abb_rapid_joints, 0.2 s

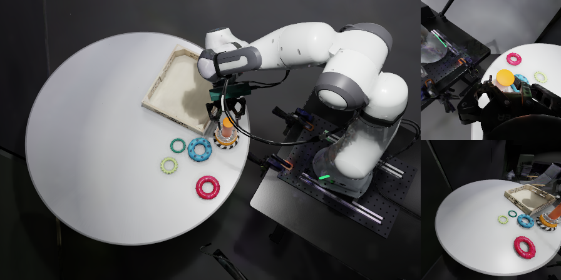R joints -6 16 3 -127 31 105 28, 404 100 161, -47 53 -71, 75 66 0, 61. Camera 237 503 1419, 15 -25 -96, -86 -52 0
MoveAbsJ [-5.8,15.9,2.6,-127.0,30.9,105.2,27.9], vmax, fine, tool0;
g_MoveTo 61.1;

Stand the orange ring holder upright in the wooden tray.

MoveAbsJ [-5.9,16.5,2.7,-126.5,30.9,105.2,27.9], vmax, fine, tool0;
g_MoveTo 61.6;
